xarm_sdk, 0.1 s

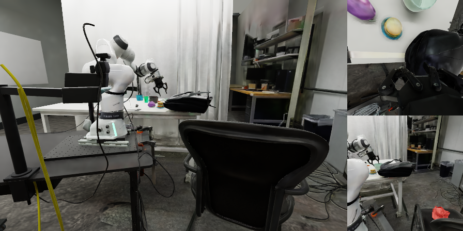R 371 626 165, 35 -9 -93, 92 -19 36, 61. Camera 159 -926 330, 19 95 -24, 98 -20 0
arm.set_servo_cartesian([371.4, 626.4, 164.9, 159.2, 0.8, 78.1])
arm.set_gripper_position(575)

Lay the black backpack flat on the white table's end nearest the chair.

arm.set_servo_cartesian([343.9, 616.4, 222.3, 159.4, 0.2, 78.1])
arm.set_gripper_position(665)
